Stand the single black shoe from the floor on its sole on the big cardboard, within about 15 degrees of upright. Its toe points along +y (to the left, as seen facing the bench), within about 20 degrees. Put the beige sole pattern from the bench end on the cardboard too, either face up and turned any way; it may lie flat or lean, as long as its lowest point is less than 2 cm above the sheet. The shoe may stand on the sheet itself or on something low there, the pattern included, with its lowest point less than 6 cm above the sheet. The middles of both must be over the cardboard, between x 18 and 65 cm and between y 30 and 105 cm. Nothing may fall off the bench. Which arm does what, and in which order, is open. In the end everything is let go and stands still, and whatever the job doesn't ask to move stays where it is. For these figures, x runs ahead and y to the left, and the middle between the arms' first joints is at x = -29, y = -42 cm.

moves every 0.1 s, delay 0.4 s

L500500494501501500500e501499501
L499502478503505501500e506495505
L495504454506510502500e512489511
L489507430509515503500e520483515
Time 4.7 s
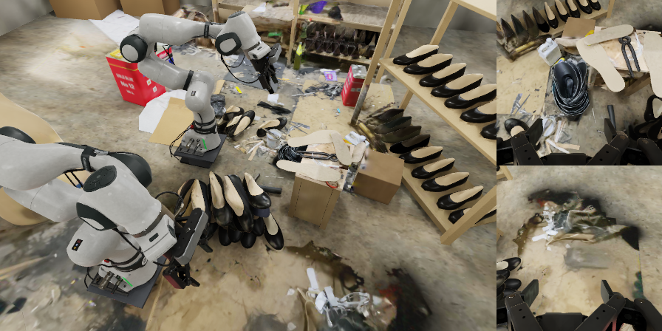C548 R476678323548587485473498404089e334633379 L535678533548587487472501404089e385632556

L478510412511519503500e524480516
L461516399512523503500e528479515
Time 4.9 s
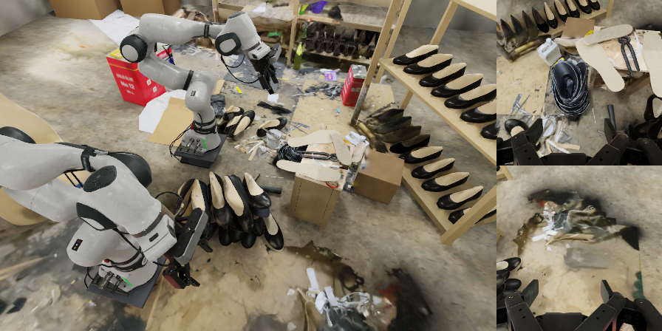C548 R476678323548587485473498404089e334633379 L535678530548587487469503405089e386631557

L440522391514526502500e530479513
L416528391514529501500e531481511
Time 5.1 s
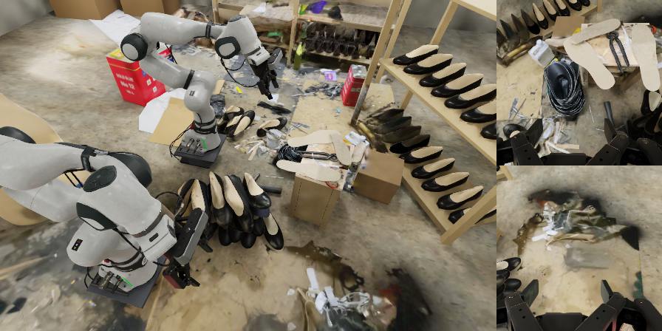C548 R476678323548587485473498404089e334633379 L533680516545589488458509410089e389629560

L392534399514531500500e530482508
L372539418513533499500e528484506
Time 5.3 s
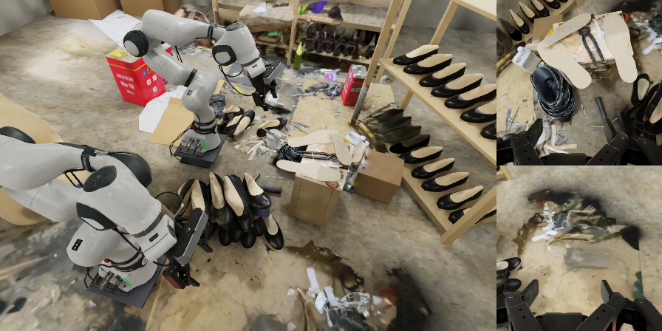C548 R476678323548587485473498404089e334633379 L525683495541591489442516420089e395625563

L356542441513534498500e526486503
L348544468512533498500e524488501
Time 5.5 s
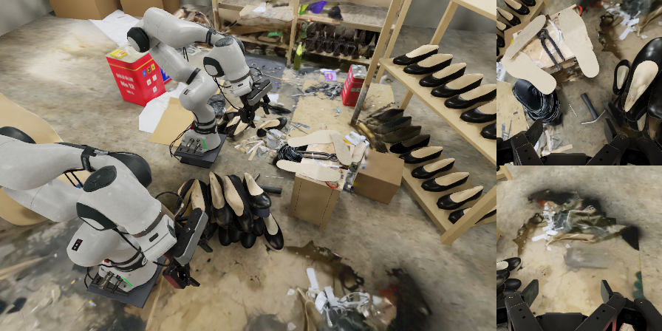C548 R476678323548587485473498404089e334633379 L508689471538592490426524438089e401621566

L351543495511531499500e521490499
L362540519509529499500e518492499
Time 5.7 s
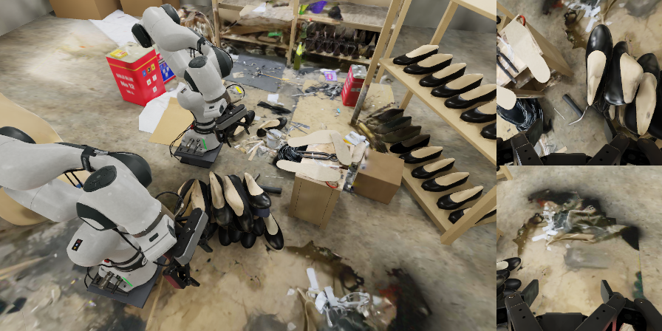C548 R476678323548587485473498404089e334633379 L481697453537593490413530462089e407617568

L382534535508526499500e514494500
L407528542506521499500e511496500
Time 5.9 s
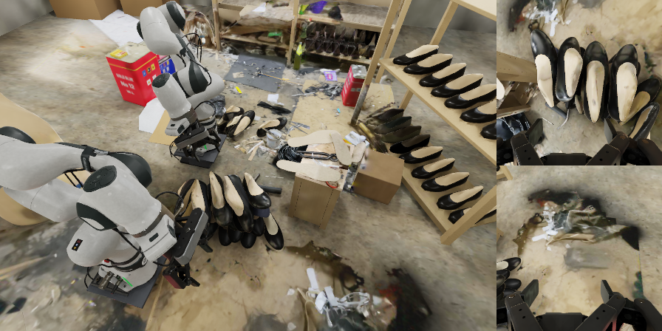C548 R476678323548587485473498404089e334633379 L448707446536593489407534489089e412615569

L435520536505515500500e507497498
L465511522503508500500e505497497
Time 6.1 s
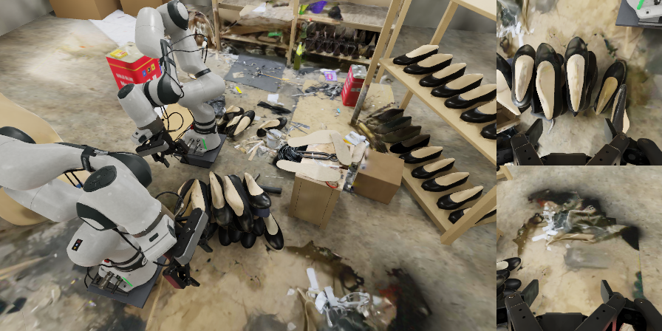C548 R476678323548587485473498404089e334633379 L418715449534593487407535513089e416613569

L488504508e501498497
hold
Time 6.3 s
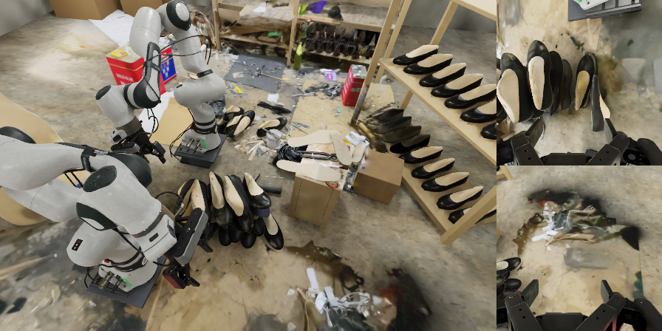C548 R476678323548587485473498404089e334633379 L396721458533593486412535531089e419612569

hold
hold
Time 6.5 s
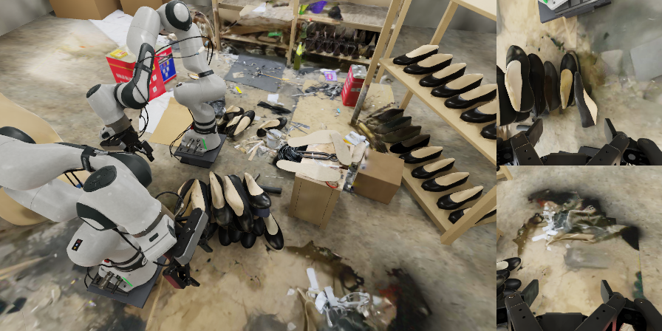C548 R476678323548587485473498404089e334633379 L388724464532594485414535538089e420612569

hold
L500501499e499500499
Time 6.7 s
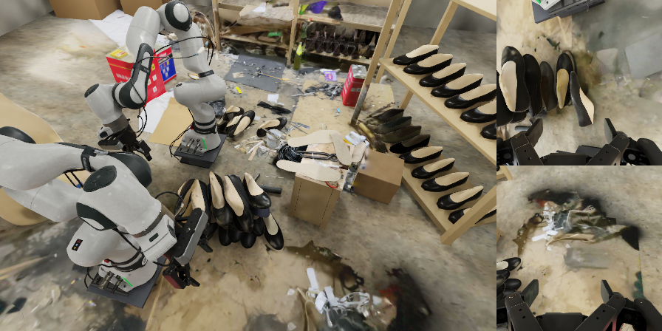C548 R476678323548587485473498404089e334633379 L388724464531594486414535537089e420612569

L499503498498499499500e495502500
L497508497496497498500e489505502
L496513497493496497500e482509505
L498518496492495496500e477512506
L499524496491494496500e473515506
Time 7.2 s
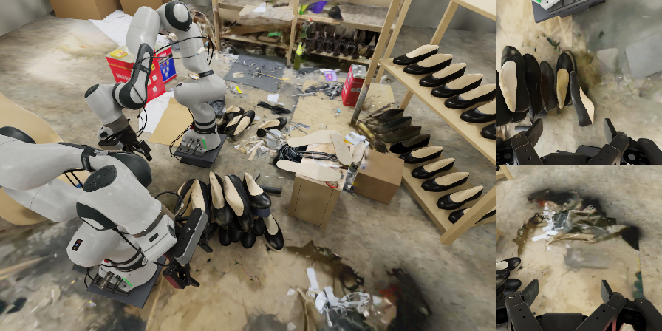C548 R476678323548587485473498404089e334633379 L388725464532594486414535537089e419612569

L501531496491493495500e469517503
L504536497491493495500e466520501
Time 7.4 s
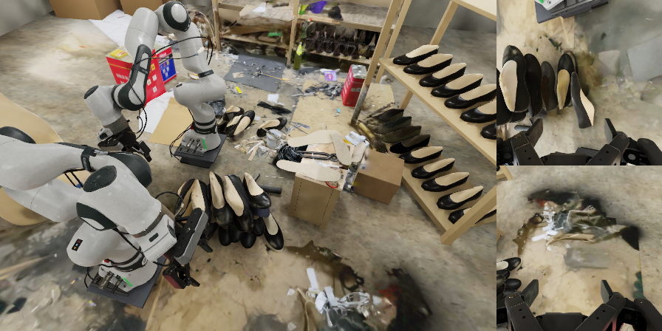C548 R476678323548587485473498404089e334633379 L387727463534592483414538533089e416613570

L507541499492492494500e465522498
L511547501493492494500e464524495
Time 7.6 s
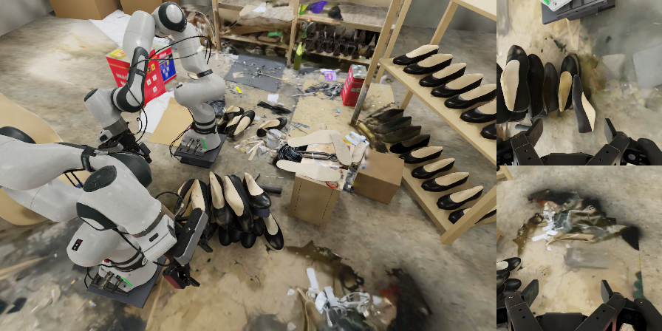C548 R476678323548587485473498404089e334633379 L387732463538590479414543526089e411616570

L515551504494492494500e465525491
L518553507494493495500e468525490
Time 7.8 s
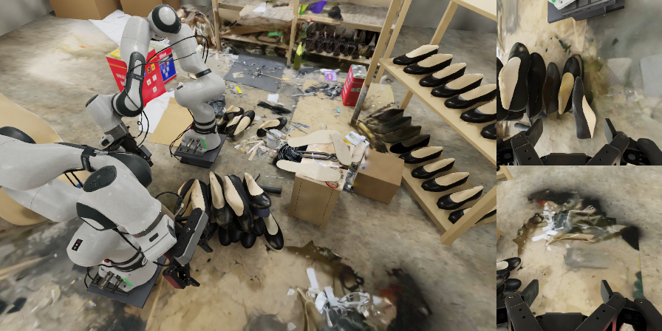C548 R476678323548587485473498404089e334633379 L387739462543587475414548519089e405620571

L521552512496493496500e471524488
L522551515497493496500e474522486
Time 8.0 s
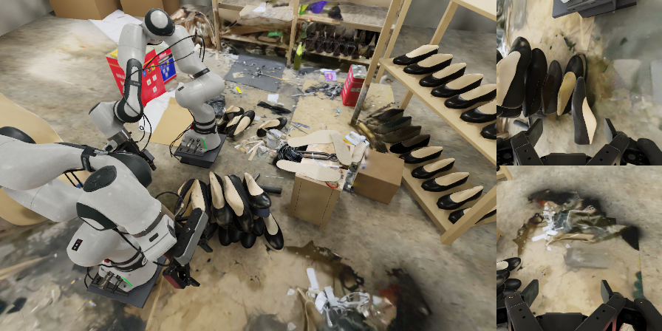C548 R476678323548587485473498404089e334633379 L390748463549583474416553511089e398624570

L523547516498493497500e477521485
L520542517499495497500e481518485
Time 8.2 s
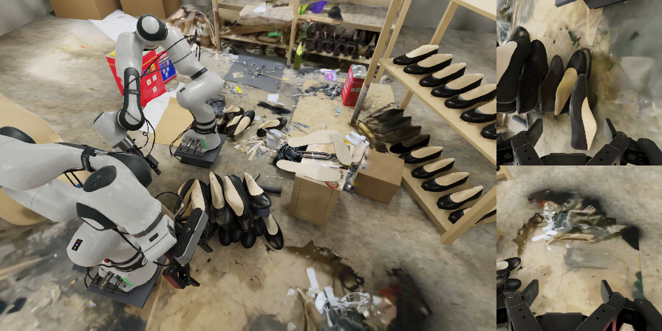C548 R476678323548587485473498404089e334633379 L394759465553580473418556504089e391629568

L518533516500496498500e486515488
L513524513500496499500e490511491
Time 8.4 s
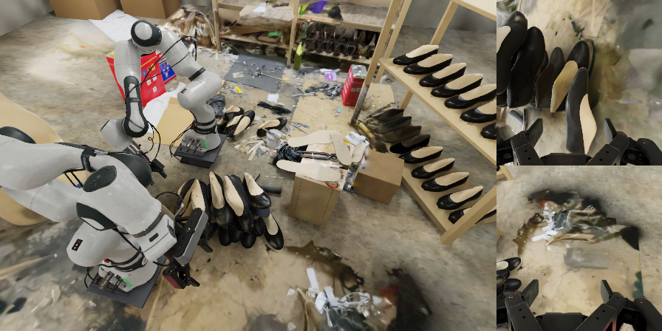C548 R476678323548587485473498404089e334633379 L398769468557578475419559499089e386634565

L509514507e494507495
L504506503e497503498
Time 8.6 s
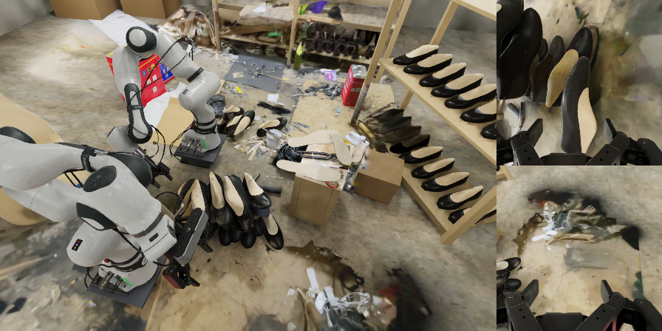C548 R476678323548587485473498404089e334633379 L403778472560576476421561495089e382637562

L502502500
hold
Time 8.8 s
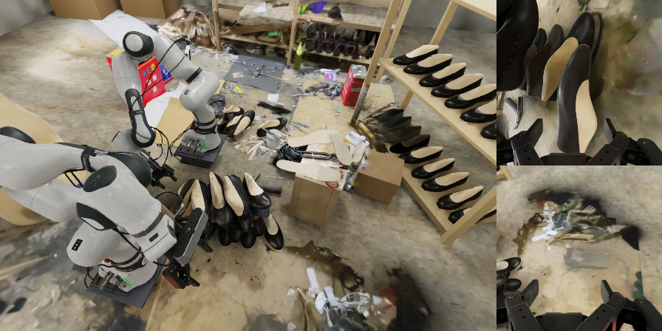C548 R476678323548587485473498404089e334633379 L406783475561576478422562493089e380640560

hold
hold
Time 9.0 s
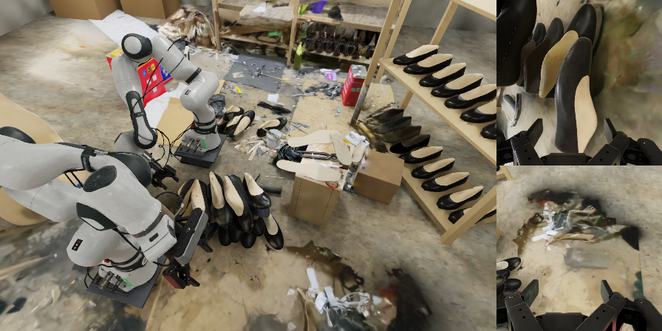C548 R476678323548587485473498404089e334633379 L406784475561576478422562493089e379640559

hold
hold
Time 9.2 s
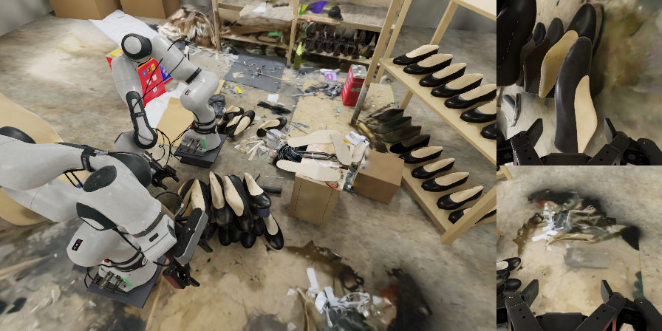C548 R476678323548587485473498404089e334633379 L406784475561576478422562493089e379641559

hold
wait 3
L508508492
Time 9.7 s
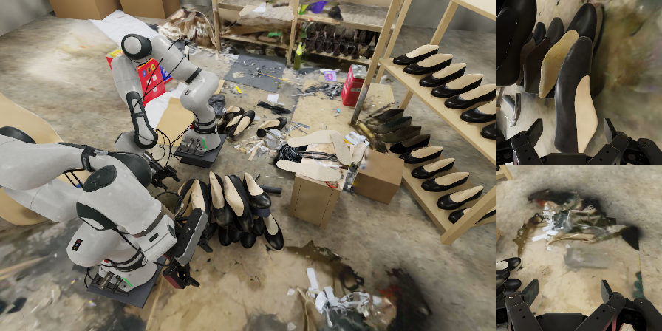C548 R476678323548587485473498404089e334633379 L407785475562576478422562492089e379641559

L515515484
L519520483499499500500
L514520488
L510517495
L510515497
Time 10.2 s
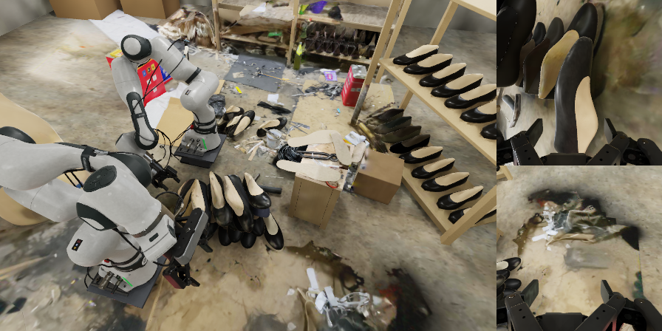C548 R476678323548587485473498404089e334633379 L410787473562576478422562492089e377643556

L509512497
L506509497
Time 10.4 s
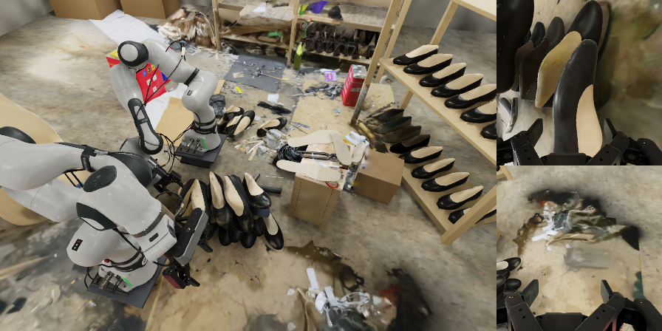C548 R476678323548587485473498404089e334633379 L414791470562576478422562491089e374647553

L505508497
L504507498
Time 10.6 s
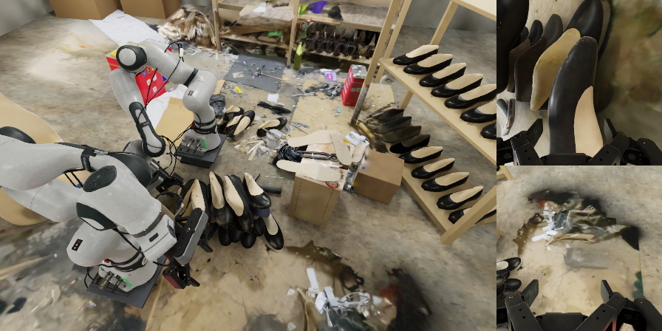C548 R476678323548587485473498404089e334633379 L416795469562575478422562491089e373650551

L504506498
L503505498
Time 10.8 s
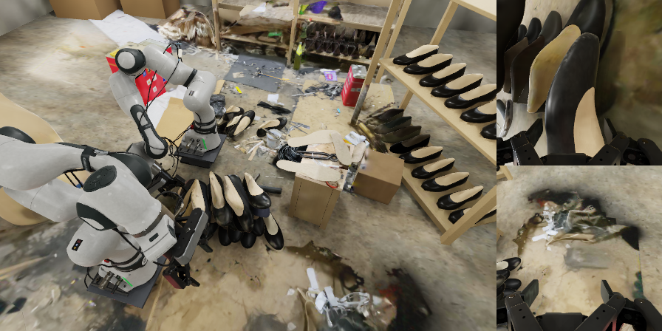C548 R476678323548587485473498404089e334633379 L418797468562575478422562491089e372652549

L503505498
L502504498
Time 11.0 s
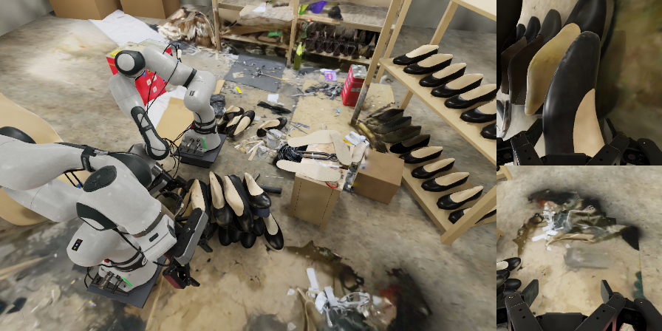C548 R476678323548587485473498404089e334633379 L419798468562575478422562491089e371653547

L501503499500501500460
L500501499501500500460
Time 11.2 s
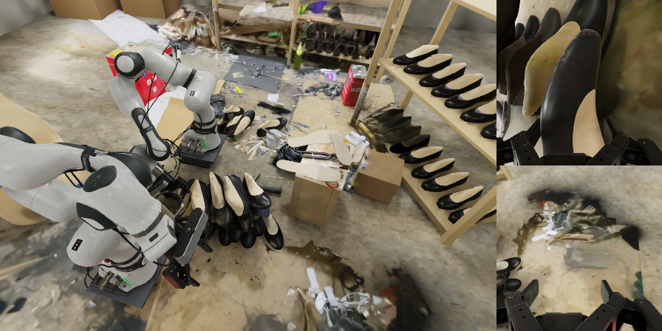C548 R476678323548587485473498404089e334633379 L420799468562575478422562491089e370654547

L500501500500500500460
L500500500500500500460
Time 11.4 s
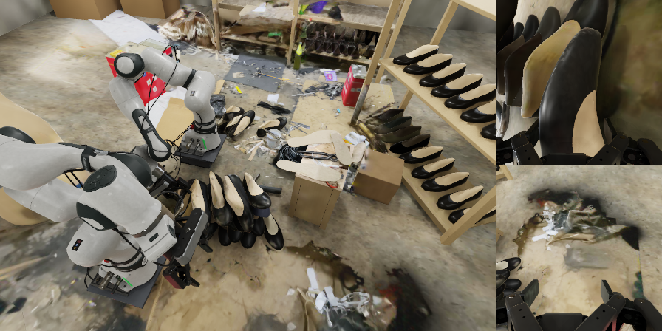C548 R476678323548587485473498404089e334633379 L420800467562575478422562491089e370655546

L500500500500500500460
L500500500500500500460
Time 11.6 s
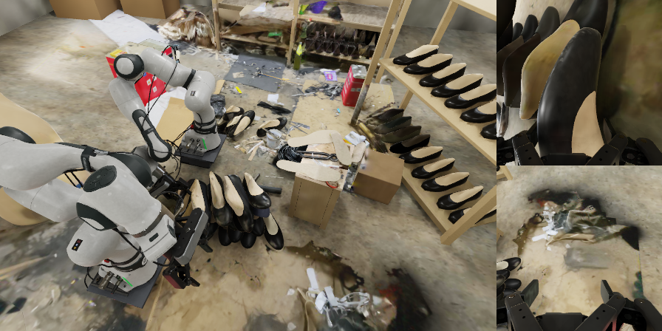C548 R476678323548587485473498404089e334633379 L420800467562576478422562491077e370655545

L497483501
L493466502
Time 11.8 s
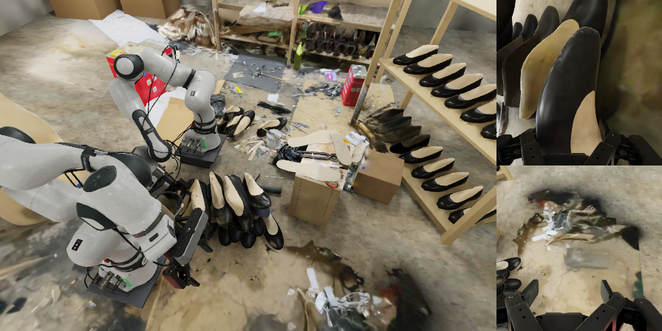C548 R476678323548587485473498404089e334633379 L420800467562576478422562491077e370655545

L491445503501499500490
L492438505501498501490
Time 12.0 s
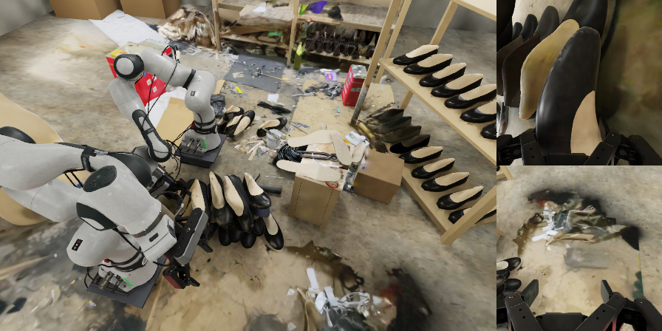C548 R476678323548587485473498404089e334633379 L420800467562576478422562491077e370655546

L495438502500496503490
L497439501500494504490
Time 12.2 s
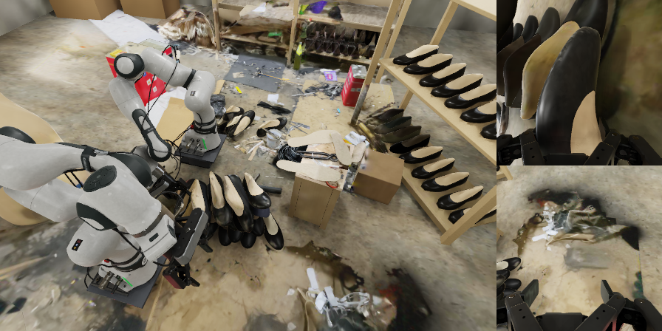C548 R476678323548587485473498404089e334633379 L419795467561576478421561491077e372650548

L499439500501492505490
L499439499501491506490
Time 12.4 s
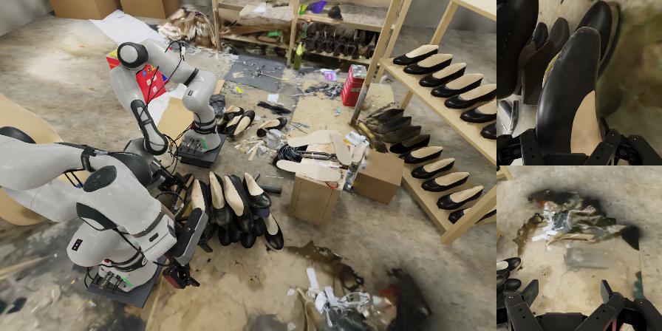C548 R476678323548587485473498404089e334633379 L417783468561577479421560490077e378641553

L503440498501490508490
L505440498500490508490
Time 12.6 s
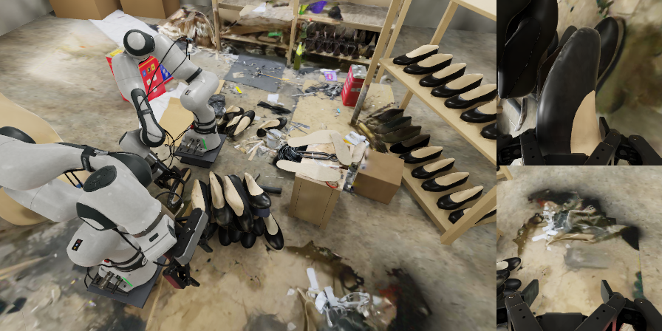C548 R476678323548587485473498404089e334633379 L416771468559579481419557486077e386631558

L508440498501491508490
L509441497501491507490
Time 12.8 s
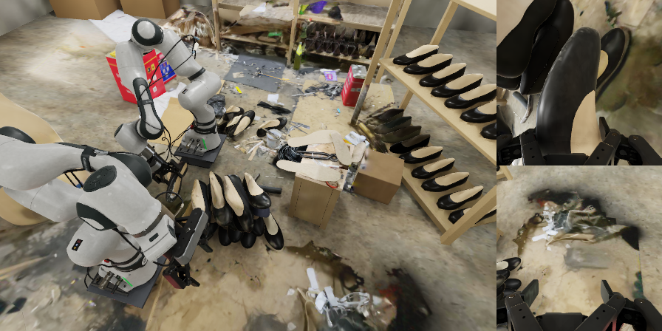C548 R476678323548587485473498404089e334633379 L415759467556582486417553480077e395624561

L512441496501490507490
L513442494501490508490
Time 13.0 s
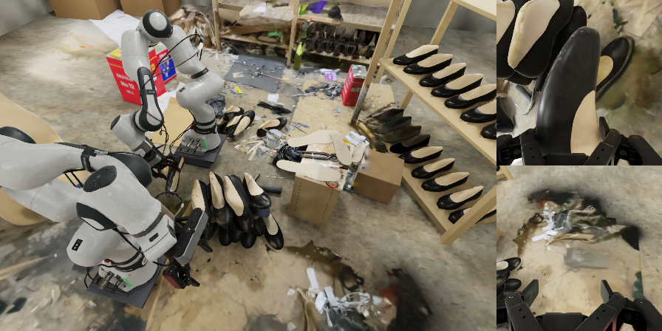C548 R476678323548587485473498404089e334633379 L416747466551585489416547473077e404619566

L513442495501490508490
L513443495501490508490
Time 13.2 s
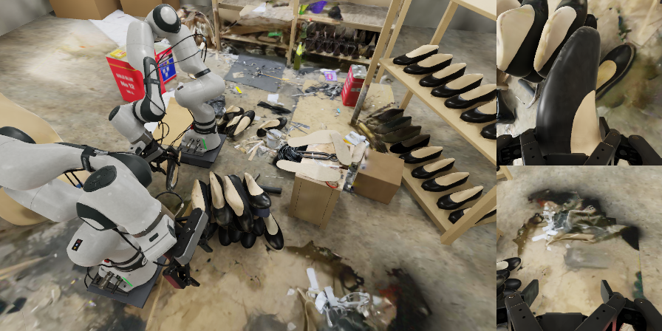C548 R476678323548587485473498404089e334633379 L417735465547588493415542468077e409618572

L508466498501495504490
L503489500
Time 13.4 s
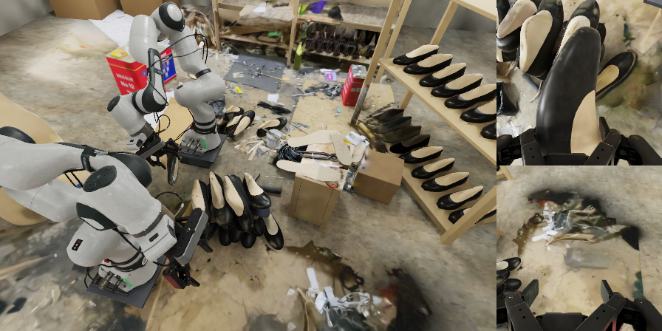C548 R476678323548587485473498404089e334633379 L420723464542591496416537461077e411619576

L500504502
hold
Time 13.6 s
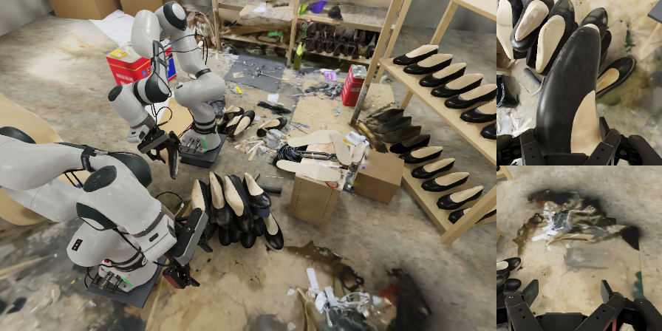C548 R476678323548587485473498404089e334633379 L423712462536593499417532455077e411619578

L501496500
L501498501
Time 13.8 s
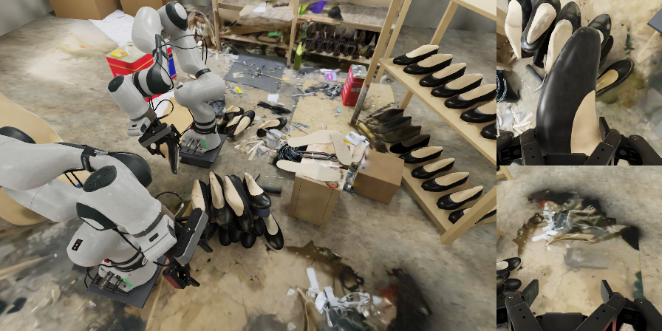C548 R476678323548587485473498404089e334633379 L423709462535594500417532455077e412619579

hold
hold
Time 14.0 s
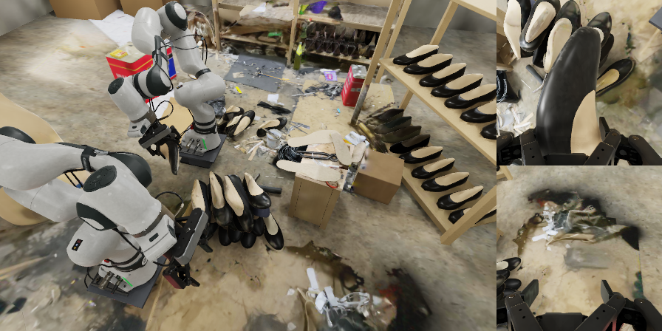C548 R476678323548587485473498404089e334633379 L423709462535594500417531454077e411619579

hold
hold
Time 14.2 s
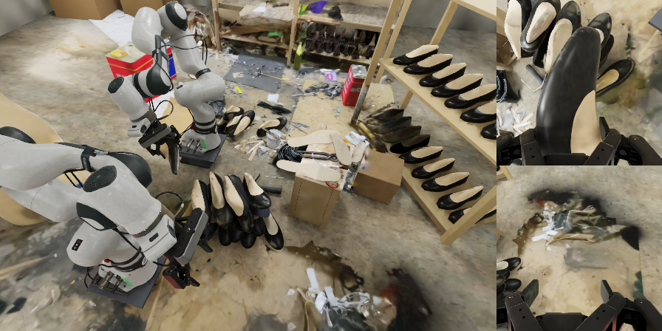C548 R476678323548587485473498404089e334633379 L423709462536593500417532454077e412619579

L505499498500498501490e500499498
L520497493499494504490e499497492
L542494486498488507490e497494484
L564492482497483510490e497491475
L583490484495479512490e498489469
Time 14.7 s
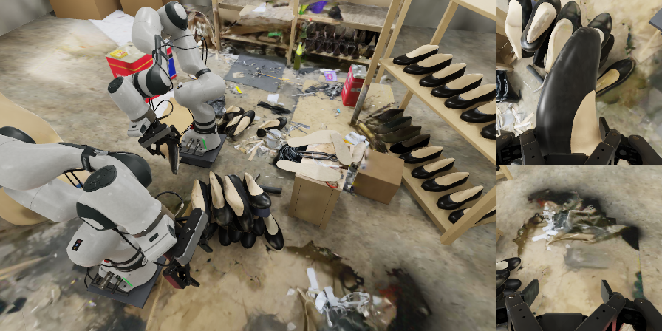C548 R476678323548587485473498404089e334633379 L424709462535594500417532453077e412619578

L601489494493475513490e501488467
L616490510491471513490e505488467
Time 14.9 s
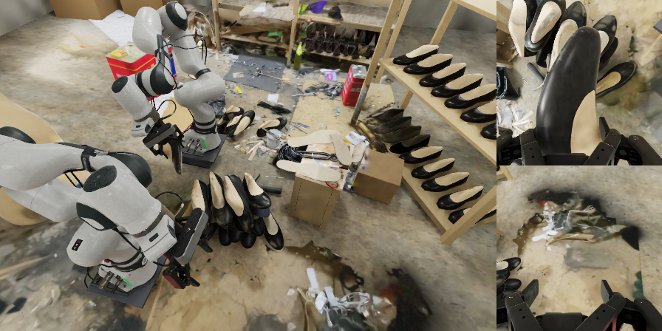C548 R476678323548587485473498404089e334633379 L432707460531595502421527446077e411618575

L624493530489468512490e509488468
L625494552487466510490e512489471
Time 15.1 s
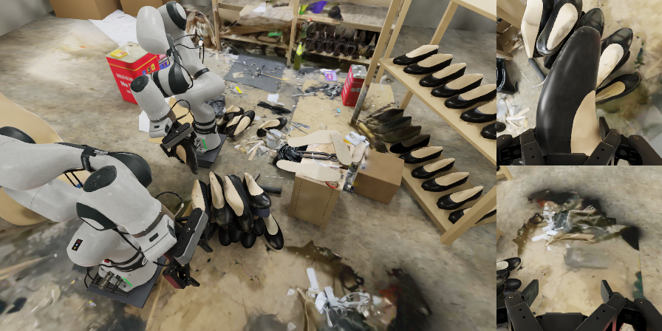C548 R476678323548587485473498404089e334633379 L449705456522597503429519432077e411616570

L620497577485465508490e513491476
L607501600485465506490e513492481
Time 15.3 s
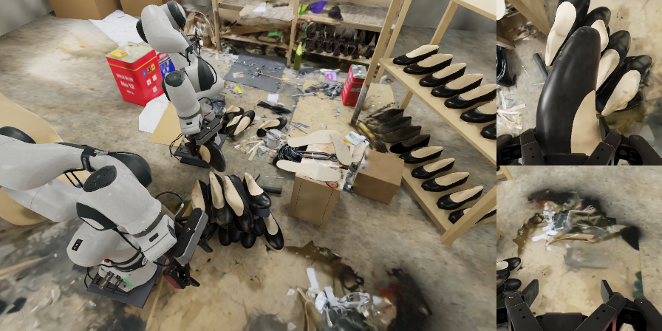C548 R476678323548587485473498404089e334633379 L474703458513599501445508417077e412614563

L589505616485465503490e514493485
L566508625487465501490e513495489
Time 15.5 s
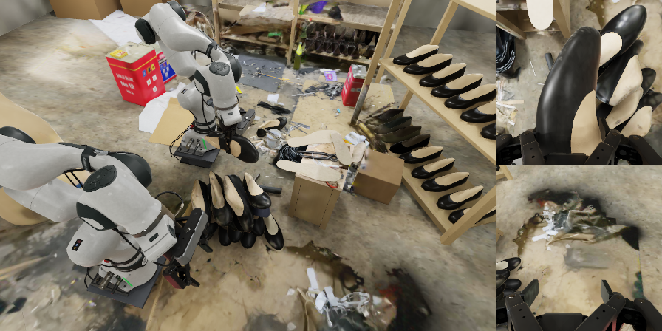C548 R476678323548587485473498404089e334633379 L501701469505600494469496405077e414611556

L542510625488467499490e510496492
L521512620490470498490e508497494
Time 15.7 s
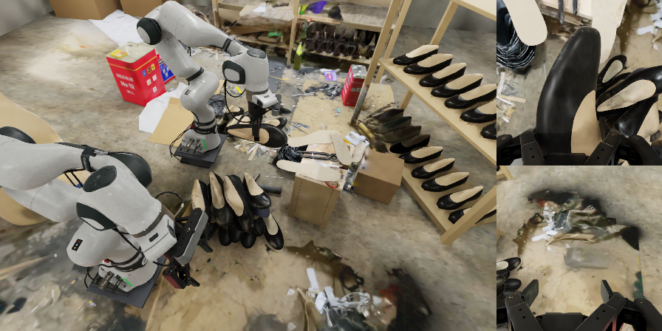C548 R476678323548587485473498404089e334633379 L525701490504599484497484401077e417610552

L505512606492474498490e506498496
L495510585494478498490e505499498
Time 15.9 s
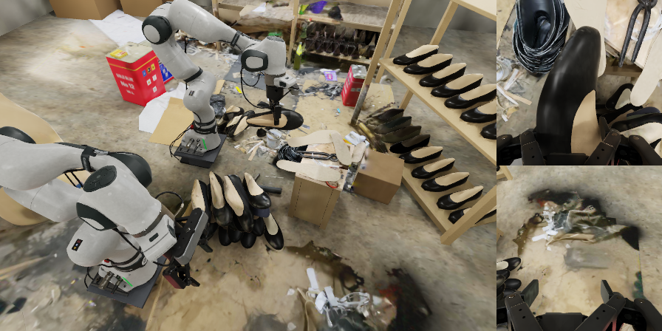C548 R476678323548587485473498404089e334633379 L540703518508597476524475406077e420608549

L492507560496484498490e503499499
L495504533498491498490e501500499
